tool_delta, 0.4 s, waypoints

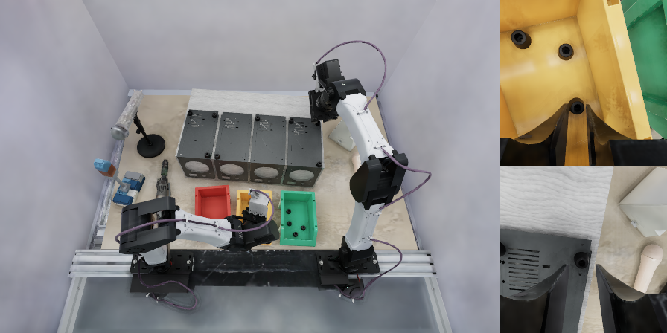R 247 757 594, 3 86 50, 99 -8 8, 31. L 38 942 270, 29 71 64, 95 -14 -28, 16. Camera 970, 1 88 47, 100 -1 0

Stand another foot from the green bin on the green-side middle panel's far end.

R447470432486501507501 L611493428497498507495
